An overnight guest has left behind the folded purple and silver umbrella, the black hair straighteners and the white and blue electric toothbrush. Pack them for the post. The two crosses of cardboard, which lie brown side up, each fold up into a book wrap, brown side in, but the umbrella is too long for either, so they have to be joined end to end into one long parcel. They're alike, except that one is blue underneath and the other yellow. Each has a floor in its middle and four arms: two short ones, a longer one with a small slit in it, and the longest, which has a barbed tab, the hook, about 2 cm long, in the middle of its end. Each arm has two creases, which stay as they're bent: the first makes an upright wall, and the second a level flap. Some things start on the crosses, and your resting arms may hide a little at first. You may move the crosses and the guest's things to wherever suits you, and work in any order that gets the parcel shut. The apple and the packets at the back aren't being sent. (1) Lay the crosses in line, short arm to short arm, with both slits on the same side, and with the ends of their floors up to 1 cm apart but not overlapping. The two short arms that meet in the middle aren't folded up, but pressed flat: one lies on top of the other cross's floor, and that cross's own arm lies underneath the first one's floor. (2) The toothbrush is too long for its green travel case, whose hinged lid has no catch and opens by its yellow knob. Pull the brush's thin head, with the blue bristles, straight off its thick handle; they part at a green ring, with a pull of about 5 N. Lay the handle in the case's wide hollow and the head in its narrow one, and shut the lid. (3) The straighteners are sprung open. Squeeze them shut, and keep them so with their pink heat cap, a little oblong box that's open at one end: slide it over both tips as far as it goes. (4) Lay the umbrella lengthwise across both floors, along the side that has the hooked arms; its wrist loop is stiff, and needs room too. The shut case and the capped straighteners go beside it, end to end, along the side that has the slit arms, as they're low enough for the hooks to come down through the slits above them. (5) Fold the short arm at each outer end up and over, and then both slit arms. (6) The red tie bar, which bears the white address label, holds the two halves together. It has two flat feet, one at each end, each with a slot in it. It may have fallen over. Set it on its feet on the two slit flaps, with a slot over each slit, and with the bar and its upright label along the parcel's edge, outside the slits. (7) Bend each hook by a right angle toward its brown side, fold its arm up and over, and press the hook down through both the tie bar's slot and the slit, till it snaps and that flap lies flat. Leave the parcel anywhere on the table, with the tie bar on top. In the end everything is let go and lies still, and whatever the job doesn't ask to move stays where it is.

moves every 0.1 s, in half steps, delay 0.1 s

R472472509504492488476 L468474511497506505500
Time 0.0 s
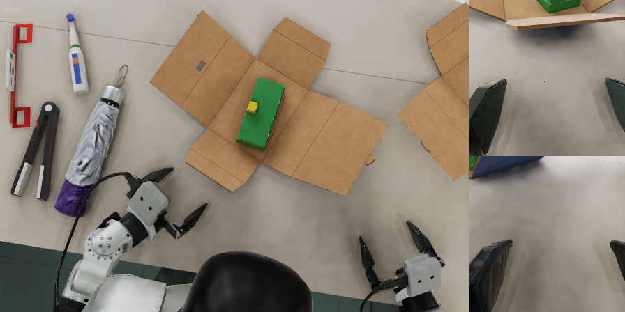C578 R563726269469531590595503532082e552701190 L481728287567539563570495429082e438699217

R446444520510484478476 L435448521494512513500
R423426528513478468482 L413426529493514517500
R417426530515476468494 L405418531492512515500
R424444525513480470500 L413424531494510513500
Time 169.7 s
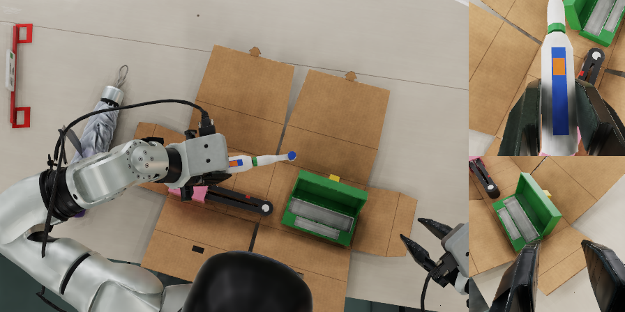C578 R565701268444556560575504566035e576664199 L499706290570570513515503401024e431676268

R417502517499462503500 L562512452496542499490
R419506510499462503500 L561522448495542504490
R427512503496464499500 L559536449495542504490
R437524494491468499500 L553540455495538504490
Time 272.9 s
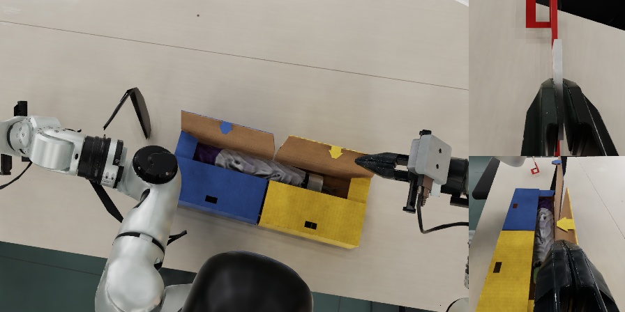C578 R543687290409535522523499597000e578676235 L398720305429568516501479598005e469692284

L473476534515546512495
L475476533515546512495
L485478530512548511495
L488476527512548511495
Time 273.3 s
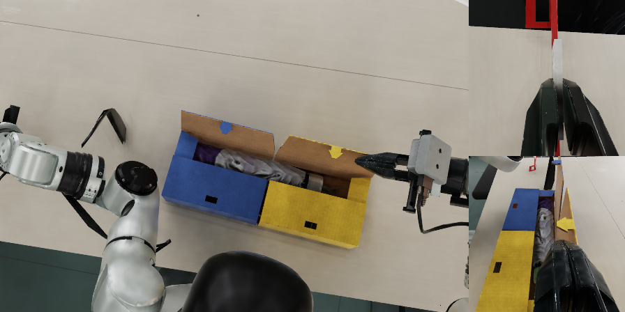C578 R543687290409535522523499597000e578676235 L393719309432562538528475593005e460698279

L497474522510548511495
L502474518510548511495
L505470515508548512495
L502466512511546513495
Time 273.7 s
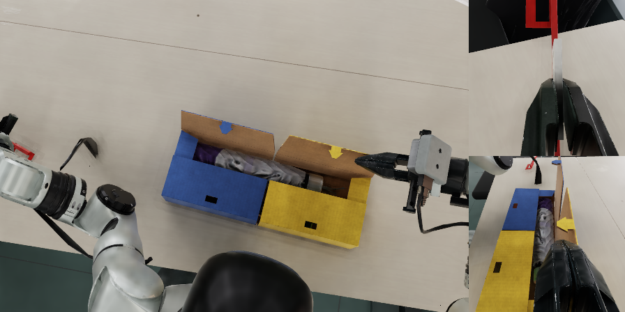C578 R543687290409535522523499597000e578676235 L392717311442558557554475580005e451703270

L504466511511546513495
L505470509510546511495
L503468508508546512495
L500466506508546512495
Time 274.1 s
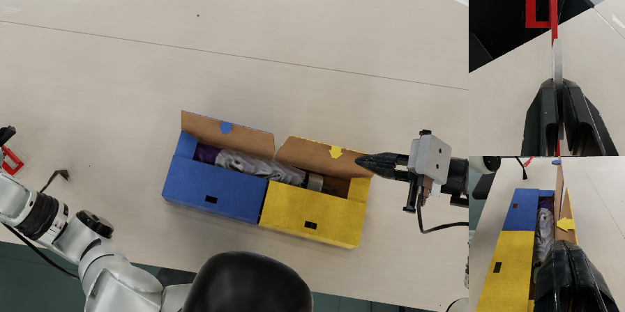C578 R543687290409535522523499597000e578676235 L393715312457554573576477561005e443704261

L500466506509546514495e463484466
L500466506511546513495e467482471
L498466501509544514495
L492464496508542516495
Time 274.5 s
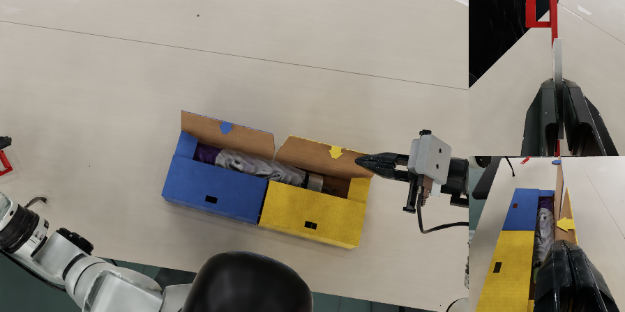C578 R543687290409535522523499597000e578676235 L394712313477550583591481536005e436702255

L500464500511544513495
L504464501511546513495
L521464493507546508495
L537462486504546507495
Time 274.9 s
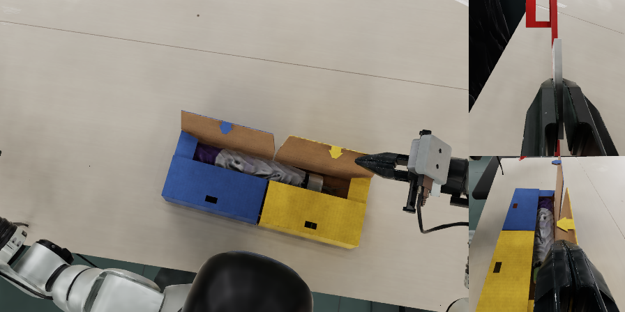C578 R543687290409535522523499597000e578676235 L395710312498549587598486510005e431697250

L556464479500538500495
L568464477497532499495
L574462476497526497495
L575470473494520494495
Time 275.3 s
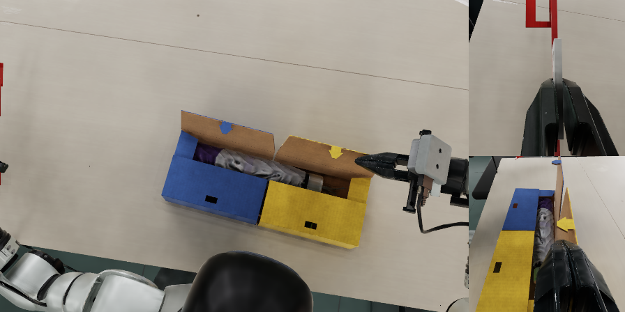C578 R543687290409535522523499597000e578676235 L406708309519552583598484488005e429696246

L575470473494514494495e492494463
L577472472493512492495e492490463
L556474479498508494495
L555476482498508494495
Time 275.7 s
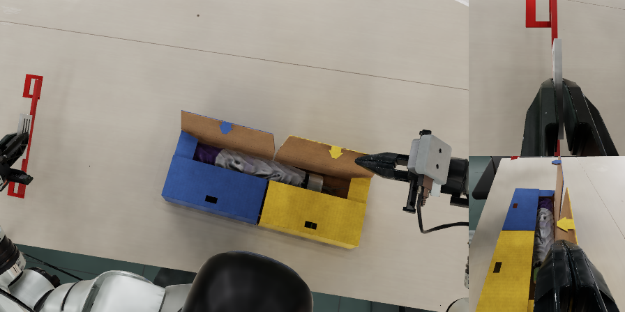C578 R543687290409535522523499597000e578676235 L420706304530558576595478479005e428695241

L558476477496508495495
L570478470492512494495
L549480477496508495495
L549480477496512495495
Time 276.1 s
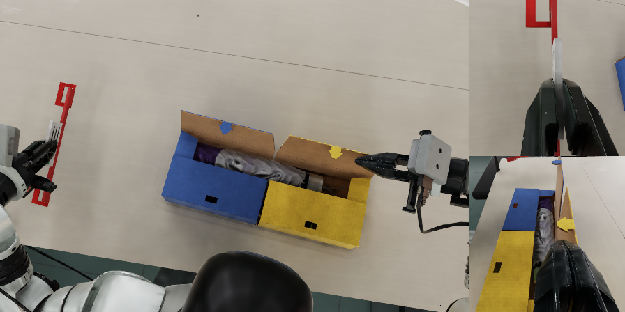C578 R543687290409535522523499597000e578676235 L431705300538560570592472474005e428695239

L557480475498516494495
L570480470496522495495
L546482481499514498495
L547478478503522497495
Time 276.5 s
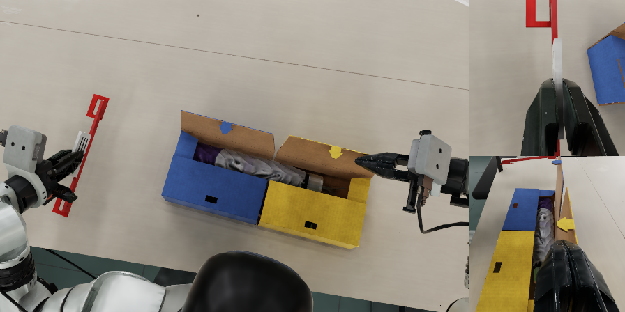C578 R543687290409535522523499597000e578676235 L442705296548562562588467465005e427694238

L555474475507532496495
L553476474512542498495
L545478477513546500495
L537480479515546501495
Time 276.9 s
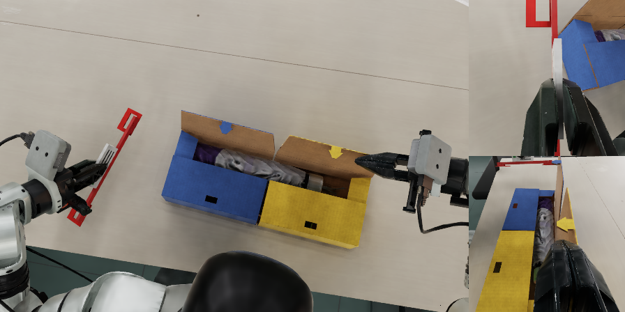C578 R543687290409535522523499597000e578676235 L452704291561561550578464449005e426690235

L534480482518546503495
L530482484518544503495e491472490
L528482484518544503495e490472495
L530482482517544501495
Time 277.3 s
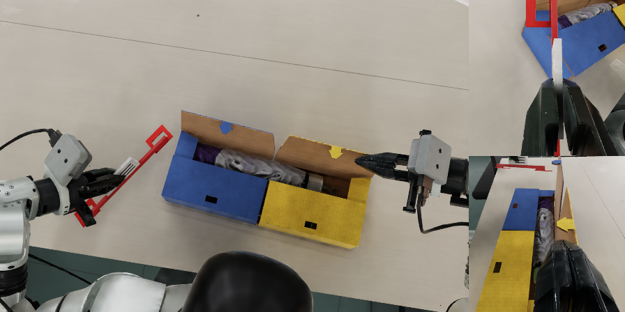C578 R543687290409535522523499597000e578676235 L459703286574558534560467427005e424687233

L532480483519544500495
L530484482517544501495
L530486482518544503495
L534486482518544503495
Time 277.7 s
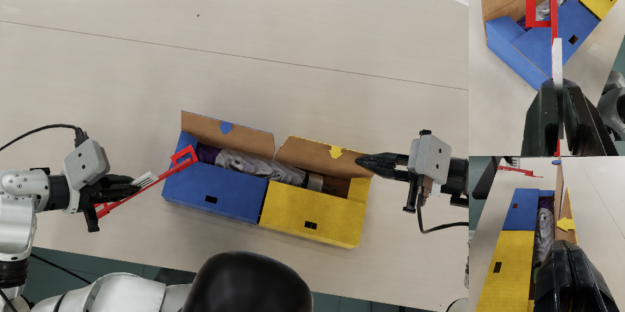C578 R543687290409535522523499597000e578676235 L466702282582555515537470412005e423684235

L536486482518544504495e490470522
L551490481520544508495e491464530
L565490481520544508495
L579490484521538508495
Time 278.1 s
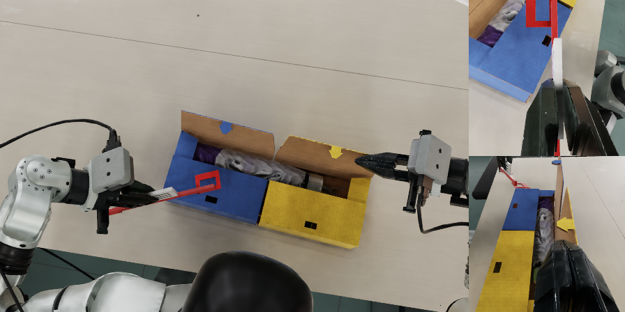C578 R543687290409535522523499597000e578676235 L473702278581558496512477403005e422680240

L580494486520530510495
L574496488518522509495
L574498488516518510495
L577500491516516510495
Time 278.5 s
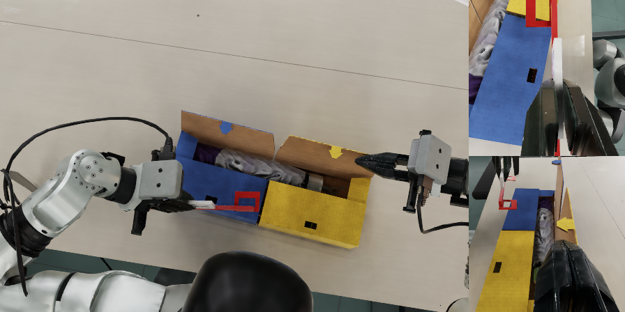C578 R543687290409535522523499597000e578676235 L487702275576564487493488401005e424673251

L579500491514516510495
L561498493508510506495
L556492496506502498495e574384526
L566482501508502487495e552458529
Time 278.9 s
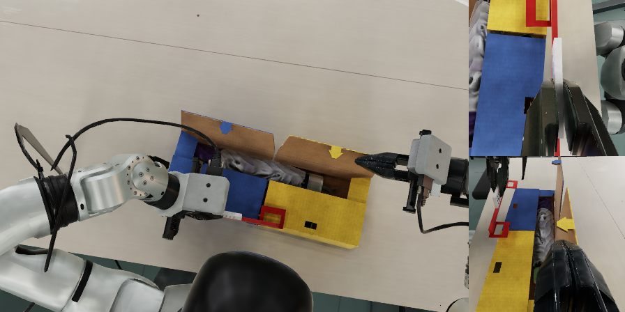C578 R543687290409535522523499597000e578676235 L496705272565574483484492402005e433650261

L565476506516510492495
L562472509518512490495
L552472512516510492495
L544472513516510492495
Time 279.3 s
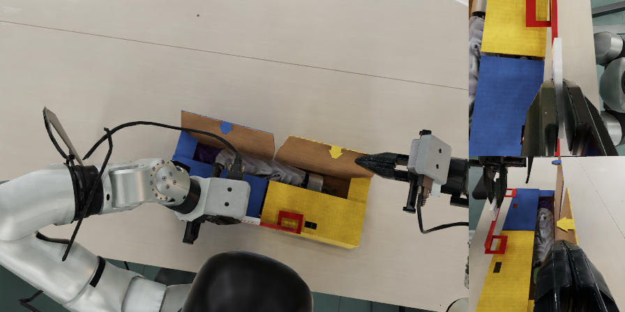C578 R543687290409535522523499597000e578676235 L503706271564575482482491402005e439647267

L542470513518508492495
L540468512518508492495
L535468511520506489495
L530464520521506487495
